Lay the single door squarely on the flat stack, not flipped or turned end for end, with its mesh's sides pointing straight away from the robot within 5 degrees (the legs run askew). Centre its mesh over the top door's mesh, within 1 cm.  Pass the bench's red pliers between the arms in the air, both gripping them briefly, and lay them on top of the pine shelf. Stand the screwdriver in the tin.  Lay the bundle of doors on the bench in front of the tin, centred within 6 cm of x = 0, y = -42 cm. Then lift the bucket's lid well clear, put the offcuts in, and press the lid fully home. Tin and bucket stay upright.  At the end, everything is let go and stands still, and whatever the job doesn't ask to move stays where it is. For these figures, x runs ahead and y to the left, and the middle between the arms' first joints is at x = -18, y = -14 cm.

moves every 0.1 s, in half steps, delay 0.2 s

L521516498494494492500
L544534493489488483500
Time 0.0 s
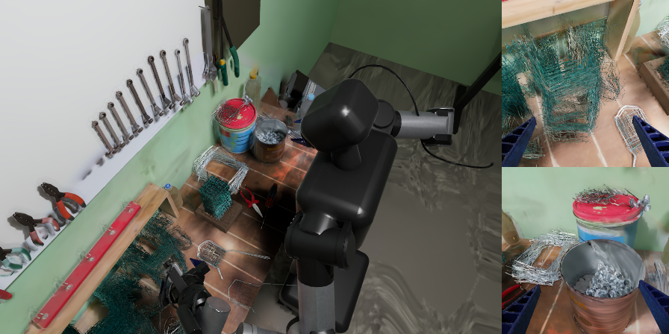C559 R546742447406524523524502597104e660683402 L438744300449558563578500563104e536715246

L576556495482484473500
L594570490476480465500
L603572495475480464500
L602572493475478464500
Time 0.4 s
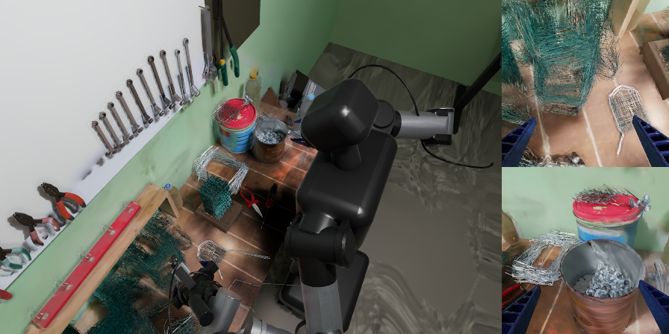C559 R546742447406524523524502597104e660683402 L448753298452572550569495572104e541713244

L602572493475478464500
L599574492475478464500
L594578486475480461500
L589580481475480461500
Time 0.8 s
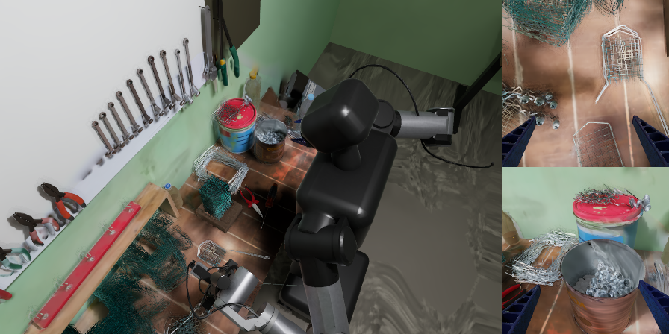C559 R546742447406524523524502597104e660683402 L469769294468591526552494585104e544712244

L575576475478480466500
L567572477480482470500
L549554482484484477500e474498498
L533536490492490484500e472488490
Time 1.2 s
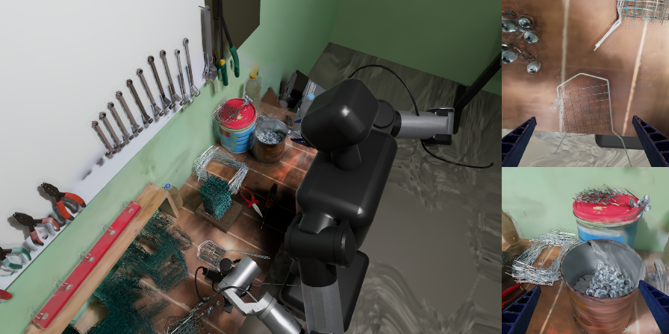C559 R546742447406524523524502597104e660683402 L487785289490599506536498593104e541715246

L514518493496498493500
L505506497
hold
hold
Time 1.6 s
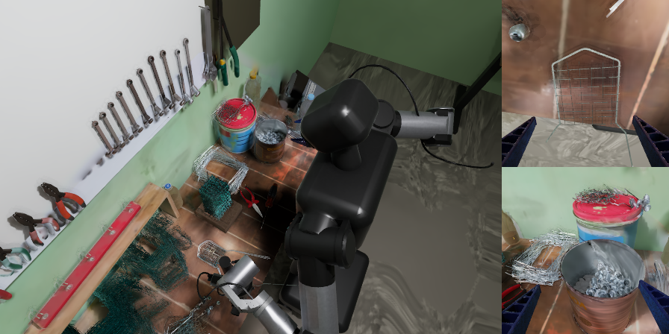C559 R546742447406524523524502597104e660683402 L493791287500600500530500595104e538715246

hold
L499524503
L497548504497498499500
L501546506
L501534506
L501526502e496500500
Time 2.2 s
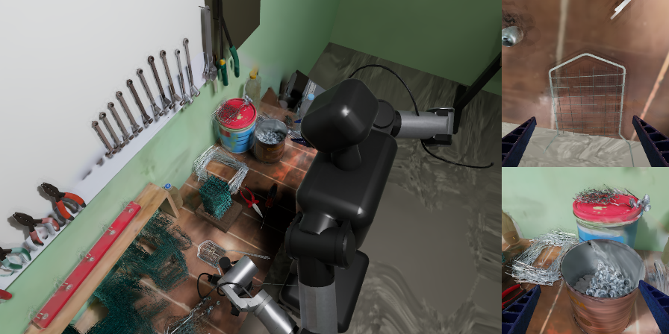C559 R546742447406524523524502597104e660683402 L492797287500600499530501596104e537717247

L501522502e495498498
L500512500500500500471
L501504502500498500471
L502504495500498500484
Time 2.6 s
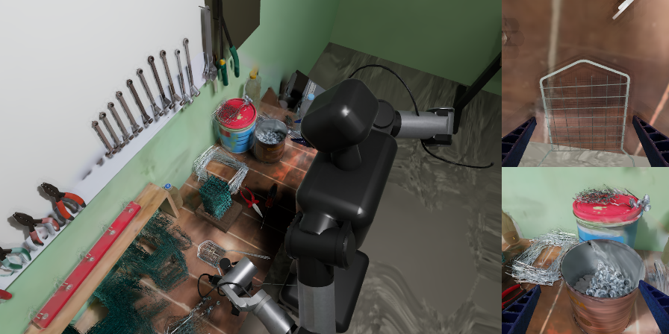C559 R546742447406524523524502597104e660683402 L492802288500600500530500595097e537717248

L503500496500498500491
L503500496499500498491
L502500499499500498491
hold
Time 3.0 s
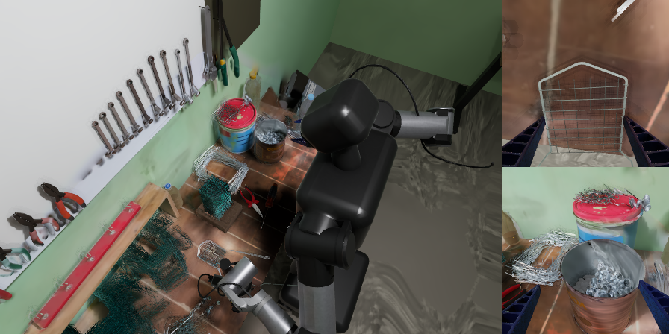C559 R546742447406524523524502597104e660683402 L492802288500600500529500596084e537717248

hold
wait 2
L498478501
L497454504
L480446517499502503490
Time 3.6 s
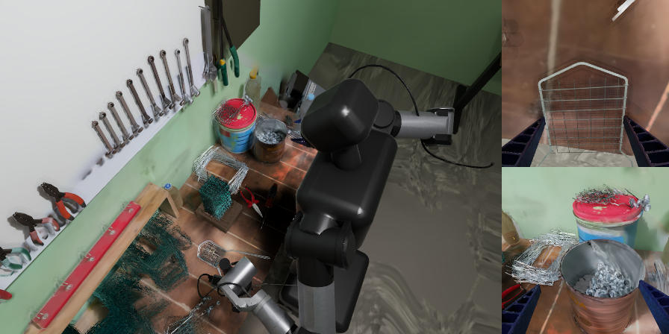C559 R546742447406524523524502597104e660683402 L492801288501600500529500596084e536717248

L471450531501506502490
L447470563502510504490e417502518
L432488582502514504490e391508538
L429496590501518502490
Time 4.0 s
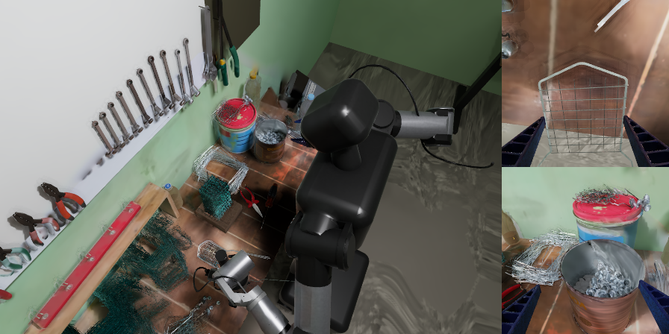C559 R546742447406524523524502597104e660683402 L488792293501600499531500595084e529717249

L430496587500514500490
L432496591500514500490
L433496588500514500490e407490572
L438504572500512500490e422480558
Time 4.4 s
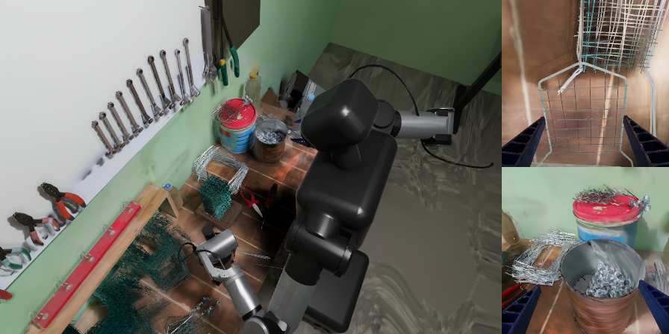C559 R546742447406524523524502597104e660683402 L474791311500600500542500591084e509720260

L441510551499508503490
L460516536
L467518524
L482510509e481488512
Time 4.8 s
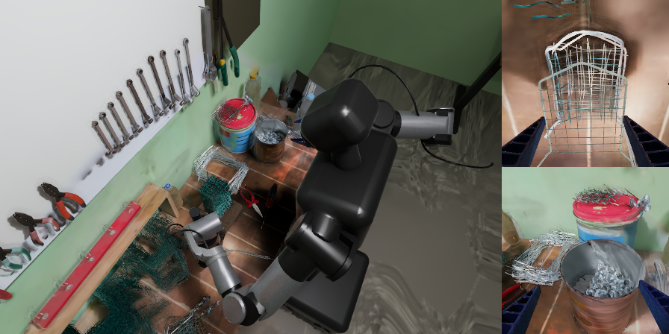C559 R546742447406524523524502597104e660683402 L462792325500600500548500588084e495719273

L496502505e487488500
hold
hold
hold
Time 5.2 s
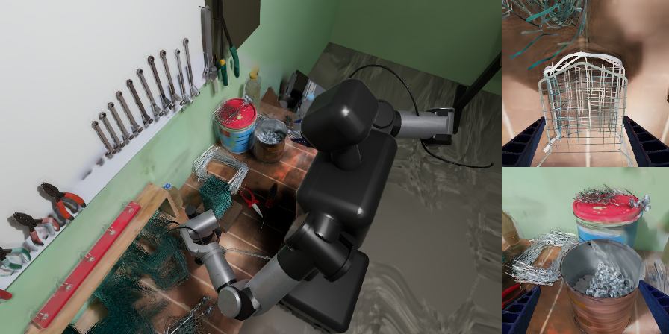C559 R546742447406524523524502597104e660683402 L459794326500600499548500588084e493718276

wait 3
L496514502
L494528505
L497528504
L500520500
L499510498499500498515
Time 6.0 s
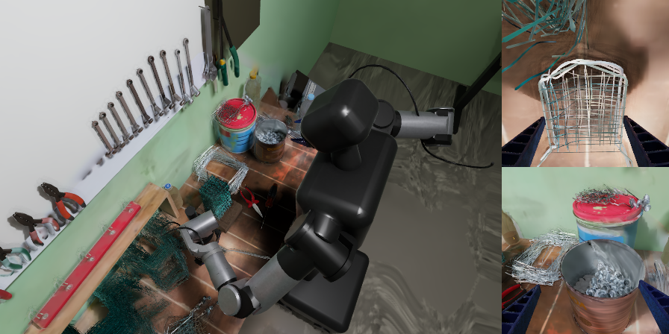C559 R546742447406524523524502597104e660683402 L458797327500600500548500588084e493718277

L502504499499500498515e495494498
L500502500500500500510
hold
hold
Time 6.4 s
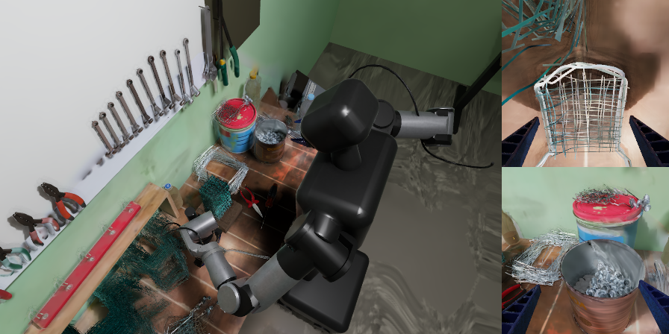C559 R546742447406524523524502597104e660683402 L458799327500600500548500588097e492718277

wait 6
R477504512500504500500 L500476500
R454508524501508497500 L500452500
R422508533500512500500 L501434506
R405510542500516500500 L506428508503498501500
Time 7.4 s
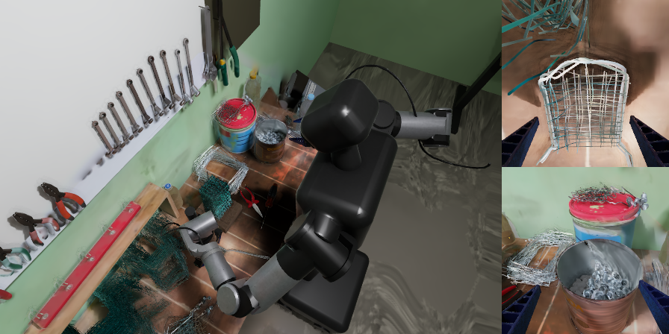C559 R544743449407526526527501596104e659687404 L459796327501600499548501588098e492717276

R393506541500518500500 L522416513503488501500e478462480
R389500539502518499500 L537406515501480502500e476456479
R385490530497514495500 L544402516499484503500
R385484525494510488500 L545402517501482502500
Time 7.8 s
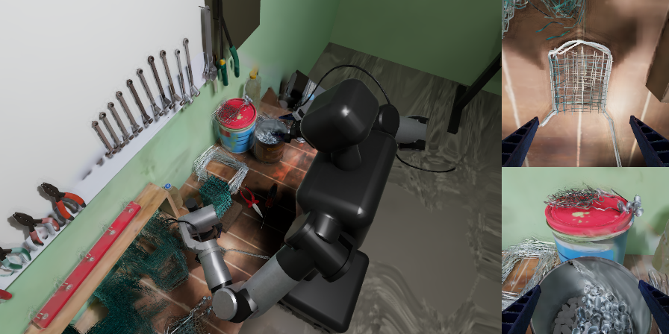C559 R525746459412528538540500592104e648706414 L462780328501600500541500591098e489712273

R383468517492506484500 L536412518501484502500
R385460512491504482500 L531424513501486502500e470446495
R398458507493504486500 L522446509501492502500e476450492
R412462507494504488500 L513466507501496502500
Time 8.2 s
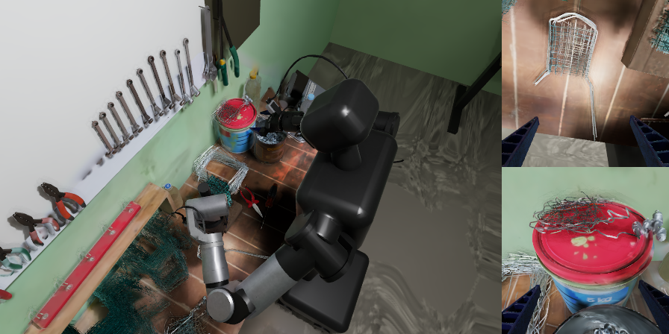C559 R502743464419540543547500588104e623720432 L472762331501600499527500596098e485705272

R437476503495502489500 L507484505
R455480505499500494500 L501494502e491468491
R479494502 Le491468491
R493498499
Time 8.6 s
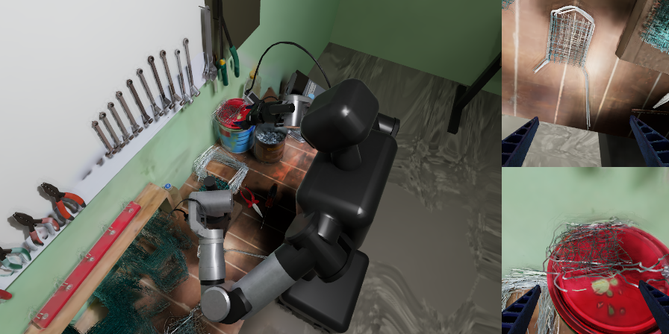C559 R486737466424549543550500587104e599721444 L474756332501600500524500597098e482699272

R501504497
hold
hold
hold
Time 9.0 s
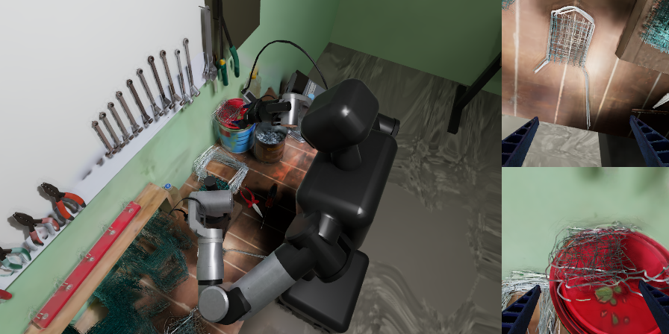C559 R485736466425550543550499587104e596721444 L474755331501600499524500597098e481696271

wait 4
R488508508
R478516518498502501500
R475520522
R476518519
R476516515
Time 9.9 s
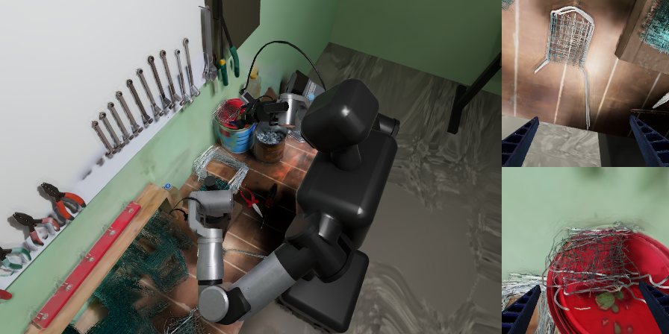C559 R482739468425550543550500587104e594721444 L474755332501600500524500597098e481696271

R478512514
R480512513
R481510512
R489506505499500498476
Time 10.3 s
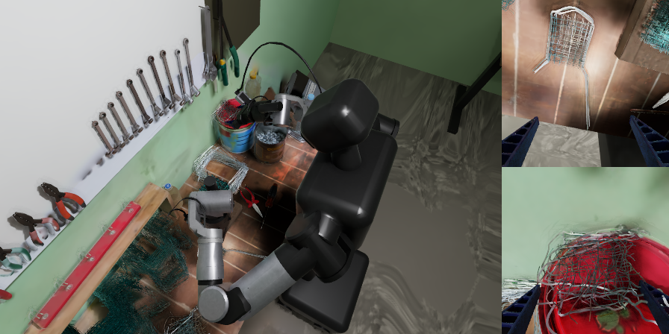C559 R477742471425550543550500586104e591722444 L474755332501600500524500597098e481696271

R495500503500500500476
R498500501500500500483
R499500503500500500485
R501500502500500500485
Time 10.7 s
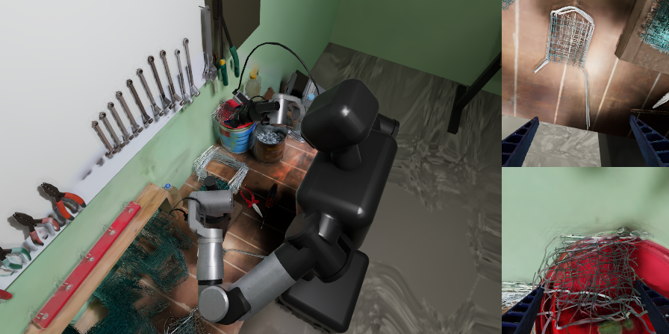C559 R475743472425550543550500587096e590722444 L474755332501600500524500597098e481696271

R501500502500500500485
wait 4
R512482494
R523466488
R544468475503494505490
R563482465505490511490
R586500454506486512490
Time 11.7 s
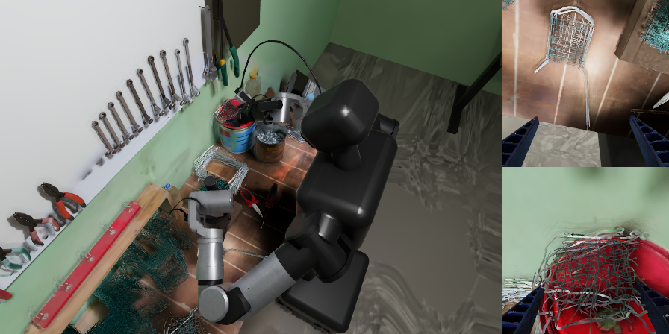C559 R479740470425550543549500587096e594721444 L474755332501600500524500597098e481696271

R599504447506482515490
R609510444506482515490
R610510446506484512490
R609512444504488507490
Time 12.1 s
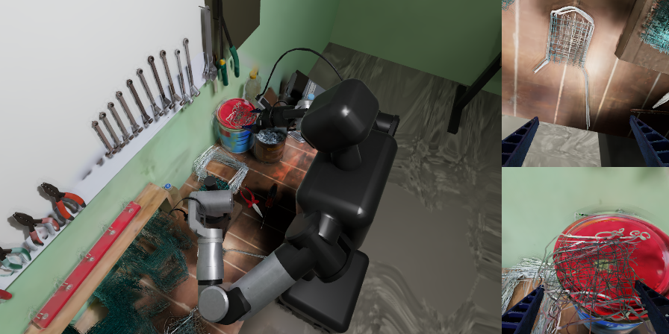C559 R497740460416540536539501592096e619718437 L474755332501600500524500597098e481696271

R607512445503494505490
R606510444500496504490
R607512445499496503490
R607510445502494504490
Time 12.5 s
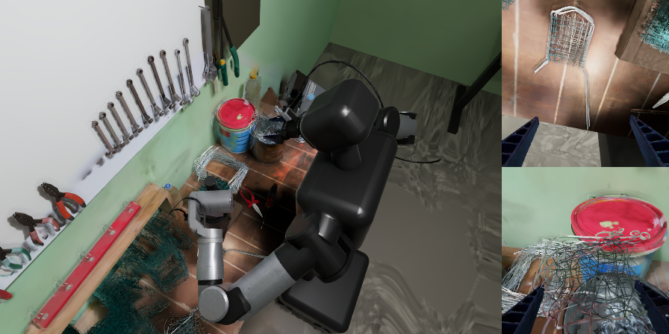C559 R520742449411533530531500595096e647706419 L474755332501600500524500597098e481696271

R609512444500496504490
R609518449499496503490
R609522449501496502490
R593544454501498497490
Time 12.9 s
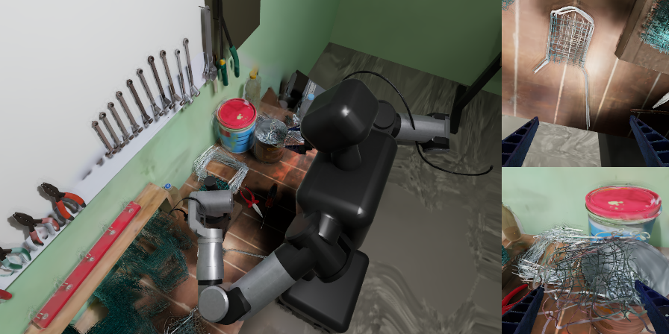C559 R541743437408529525527500596096e659686398 L474755332501600500524500597098e481696271

R577568458497498495490
R544586471495498491490
R520600483494500485490
R501598488495500487490
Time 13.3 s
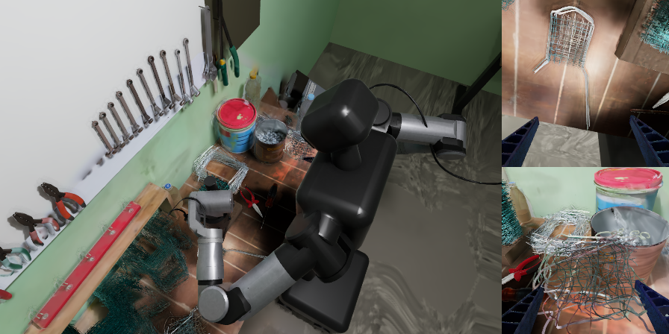C559 R559754428408531523524500597096e660678387 L474755332501600500524500597098e481696271

R495598491496500488490
R491598491496500488490
R493598490495500487490
R494588492496500488490
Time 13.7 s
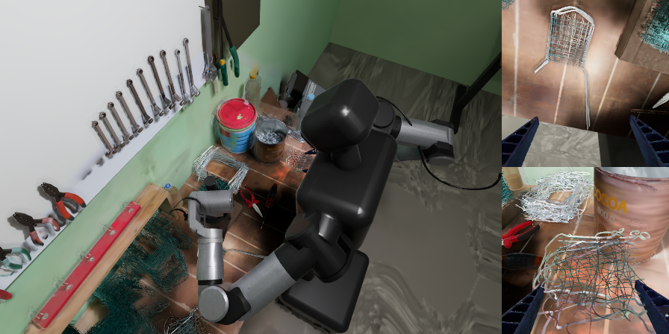C559 R561776425412542522524500597096e658690389 L474755332501600500524500597098e481696271

R494578492497500490490
R495556494
R494536496
R495526498
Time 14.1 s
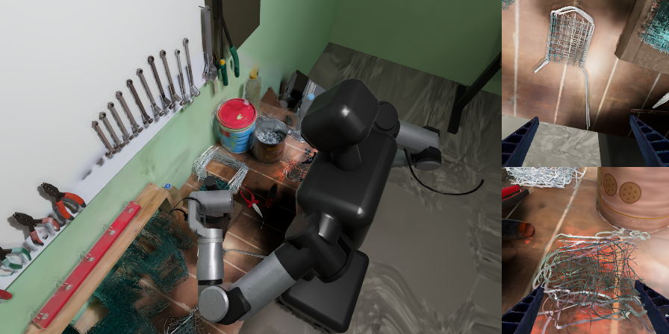C559 R561793424416550521524500597096e654701391 L474755332501600500524500597098e481696271

R495524498
R495512498
R495502498
R498502496
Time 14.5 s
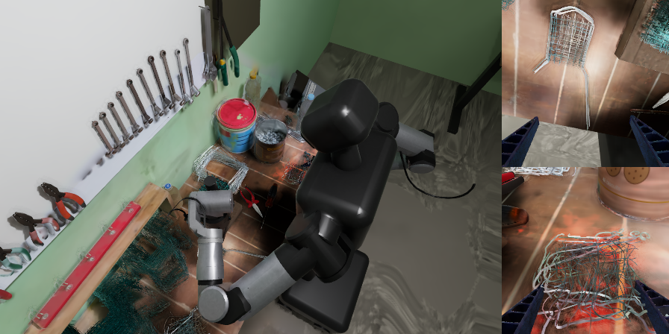C559 R560799424416550521524500597096e652705391 L474755332501600500524500597098e481696271

R498502496
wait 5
R499502498499500498514
R499502498499500498508
R500500500500500500506
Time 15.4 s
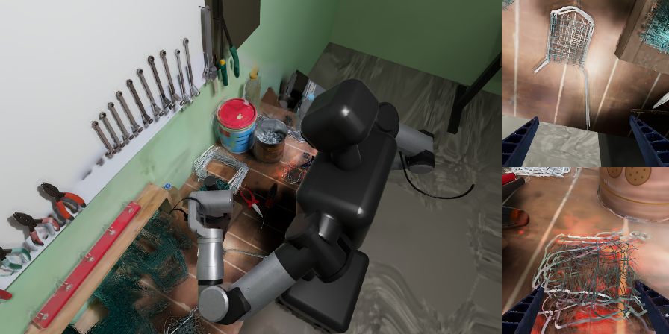C559 R560799424416550521524500597097e652705391 L474755332501600500524500597098e481696271

hold
hold
hold
R507474501
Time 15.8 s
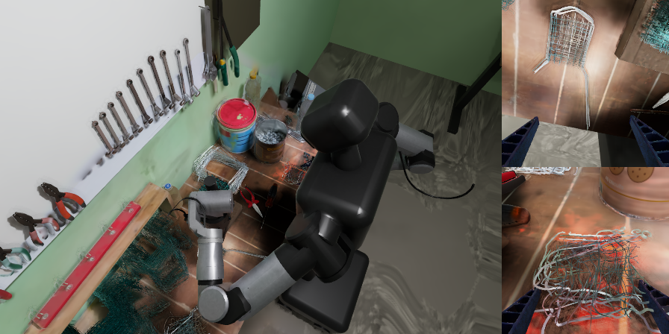C559 R560799424416550521524500597103e652705391 L474755332501600500524500597098e480695270

R513450498
R512430505500500504500 Le492470493
R503418514503500510500 Le491460491
R492402524506500515500
R485390532505502518500
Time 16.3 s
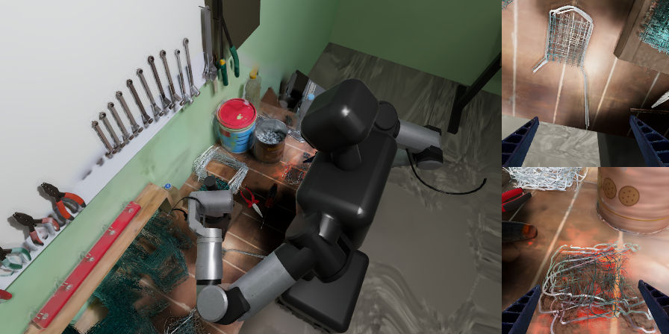C559 R561788424415548521524500597103e656697391 L474755332501600500524500597098e480693270

R481386537506502520500 L518494518500490500460
R477386539506502521500 L533488535500482500460e479468524
R462398549504506521460 L557480558502476499460e471470549
R448410556500510518460 L569474568499466503460
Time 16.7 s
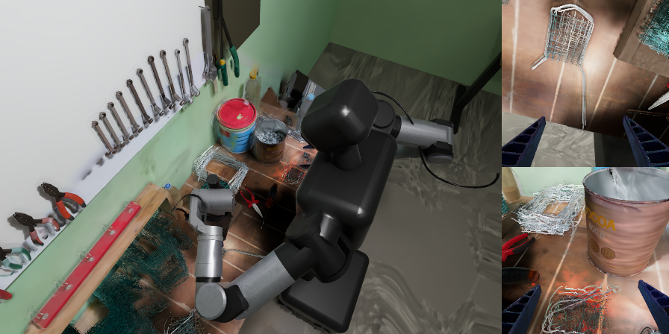C559 R558765431409535524526500597103e659688391 L477754334501600499518500598074e478692273

R428428562495516512460 L579474576500466500469
R417442567491522509460 L580474578500466500485
R409450567489522510460 L577474580500464500500e480476605
R405458569488522508460 L575474581500464500500e486460608
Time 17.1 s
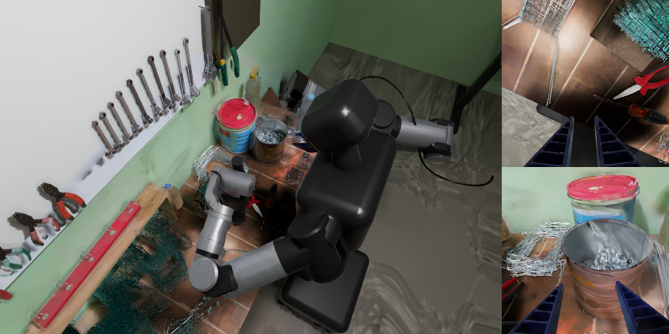C559 R546749444410527533536506593048e658691393 L491749349500600500491500600023e474692289

R402458568491522509476 L558478587505468502500
R402458568491522509494 L549484596511472503500
R402466568488522508500 L527492605528488510500
R402468568489522510500 L512496611542504517500e500472527
